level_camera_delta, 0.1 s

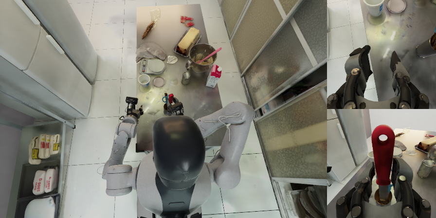R 40 903 433, -41 -5 91, 91 0 42, 32. L -178 975 420, 12 56 82, 99 0 -14, 34. Camera 1182, -1 93 38, 100 1 0

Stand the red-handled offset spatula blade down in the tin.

R501504499500500500468 L500500500500500500501
